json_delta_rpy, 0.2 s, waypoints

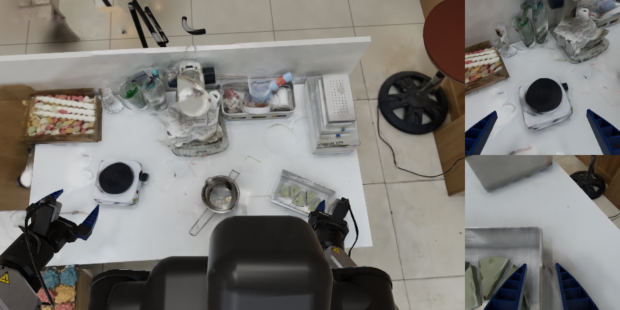R 272 -306 24, 71 -26 -66, -39 -92 -6, 33. L 249 414 244, 77 -31 -56, -39 -92 -2, 102. Camera 56 23 1235, 31 -2 -95, -1 -100 1

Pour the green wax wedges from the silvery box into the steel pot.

{"right": {"position": {"x": 4.2, "y": -0.3, "z": -4.2}, "rotation": {"roll": 0.1, "pitch": -0.5, "yaw": -0.1}, "grip": 0.00}}
